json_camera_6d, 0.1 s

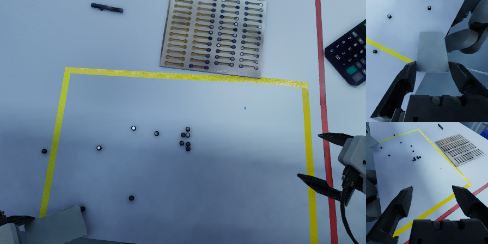R 237 63 560, -67 -24 70, 53 -82 22, 79. L -284 219 590, 54 0 84, 38 89 -25, 62. Camera 691, -1 -25 -97
{"right": {"position": [0.237, 0.063, 0.560], "rotation": [-0.521, -0.519, -0.678, 0.529, -0.819, 0.221], "gripper": 0.079}, "left": {"position": [-0.284, 0.219, 0.590], "rotation": [0.751, -0.459, -0.476, 0.385, 0.889, -0.250], "gripper": 0.062}}

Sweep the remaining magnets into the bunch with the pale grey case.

{"right": {"position": [0.237, 0.063, 0.560], "rotation": [-0.521, -0.519, -0.678, 0.530, -0.819, 0.220], "gripper": 0.080}, "left": {"position": [-0.317, 0.229, 0.591], "rotation": [0.772, -0.456, -0.444, 0.392, 0.890, -0.234], "gripper": 0.021}}
